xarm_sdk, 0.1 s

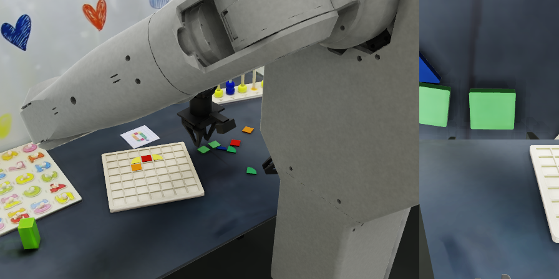R 190 -5 118, 38 86 -33, 91 -41 -1, 10. L 457 -31 33, 0 -1 -100, -7 100 -1, 34. Camera -370 612 779, 63 -51 -58, -63 -78 0
right.set_servo_cartesian([190.0, -4.7, 118.2, -178.4, -70.4, 64.4])
right.set_gripper_position(97)
left.set_servo_cartesian([457.1, -30.9, 32.9, -179.4, 0.2, -176.0])
left.set_gripper_position(324)

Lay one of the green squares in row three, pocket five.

right.set_servo_cartesian([190.0, -5.0, 118.2, -178.5, -70.4, 64.5])
right.set_gripper_position(98)
left.set_servo_cartesian([456.9, -30.8, 32.5, -179.4, 0.2, -176.0])
left.set_gripper_position(335)
